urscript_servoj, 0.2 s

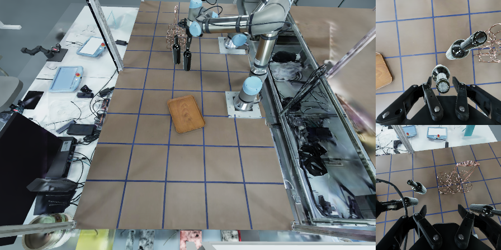R joints 92 -117 116 -113 -94 9, 396 -243 352, 38 -4 -92, -12 -99 0, 88. L joints -121 -100 -99 -63 94 -24, 438 -19 213, 14 -1 -99, -9 -100 0, 61. Camera 449 1135 1019, -2 -49 -87, -100 -1 3
servoj([1.6090, -2.0343, 2.0223, -1.9701, -1.6375, 0.1496]) # right
rq_move(0) # right
servoj([-2.1051, -1.7463, -1.7365, -1.0989, 1.6349, -0.4268]) # left
rq_move(77) # left

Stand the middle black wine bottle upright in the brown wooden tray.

rq_move(1) # right
servoj([-2.1029, -1.7489, -1.7420, -1.0913, 1.6354, -0.4314]) # left
rq_move(194) # left
